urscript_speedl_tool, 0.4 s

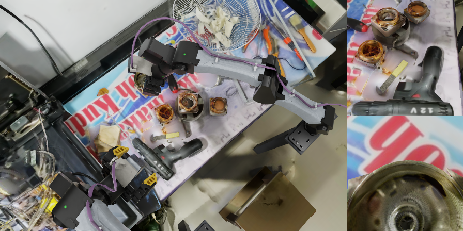R -89 873 366, -54 84 4, 8 0 100, 78. L -89 733 59, 57 53 62, 74 -1 -67, 92. Camera 958, 1 97 26, 100 -1 0

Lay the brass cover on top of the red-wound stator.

speedl(in_tool([-0.012, -0.003, 0.025, 0.01, -0.02, -0.02]), a=5) # right
rq_move(54) # right
speedl(in_tool([0.000, 0.000, 0.000, 0.00, 0.00, 0.00]), a=5) # left
rq_move(0) # left
